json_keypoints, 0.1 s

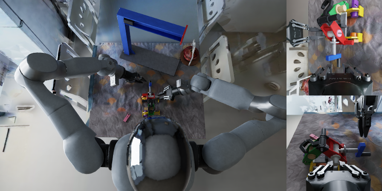R 347 -46 110, -2 69 -72, 100 2 -1, 17. L 435 44 135, 2 -67 -74, -4 74 -67, 30. Camera -8 28 1217, 31 1 -95, 2 -100 -1
{"right": {"points": [349.2, -128.7, 196.2, 328.1, -46.0, 109.9, 364.9, -45.3, 109.4]}, "left": {"points": [432.9, 124.5, 223.5, 433.9, 62.0, 118.1, 435.8, 25.2, 151.7]}}

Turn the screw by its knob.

{"right": {"points": [349.3, -128.8, 196.1, 336.6, -45.8, 109.8, 356.6, -45.4, 109.6]}, "left": {"points": [440.4, 118.0, 209.7, 441.7, 53.6, 105.3, 443.0, 17.3, 139.8]}}
